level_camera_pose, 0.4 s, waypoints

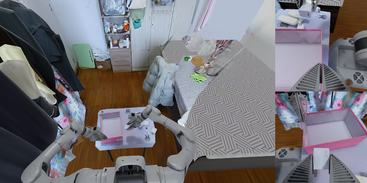R -73 1118 584, -56 83 1, 2 0 100, 45. L -272 1169 494, 57 82 10, 17 0 -99, 2. Camera 1281, 1 73 68, 100 -1 0
R482780396444583501502500600045 L432792374557582510517500401002

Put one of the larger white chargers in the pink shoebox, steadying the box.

R459771410445582517529500596035 L432792374556582509516500401000
